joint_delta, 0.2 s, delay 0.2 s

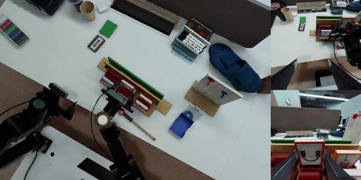R joints 58 130 75 62 64 -7, 416 60 149, 99 -12 2, -12 -99 2, 63. L joints -17 45 51 -49 -7 -6, 247 252 202, 71 -9 -70, -12 -99 1, 84. Camera 248 -73 1126, 17 10 -98, 48 -87 0

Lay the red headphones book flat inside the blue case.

R484377448414410455488 L500500500500500500501
